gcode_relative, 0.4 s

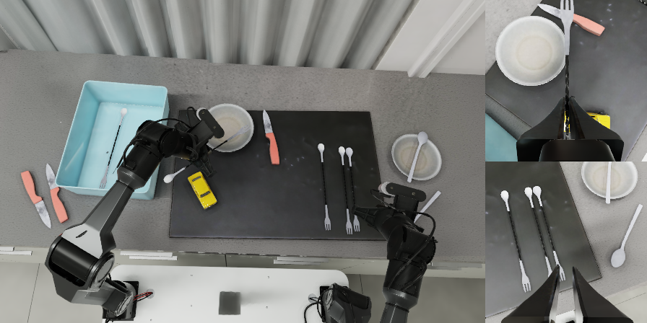R 202 -355 130, 48 -14 -86, -30 -95 -1, 14. L 340 72 140, 26 -35 -90, -81 -59 -1, 3. Camera 0 -1 921, 38 -2 -93, 3 -100 3

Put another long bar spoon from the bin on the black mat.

T1 G91 G1 X0.0 Y0.0 Z0.0 A0.0 B0.0 C0.0 S15.1
T2 G91 G1 X-26.1 Y-104.0 Z-31.1 A2.3 B-2.7 C-22.4 S0.0
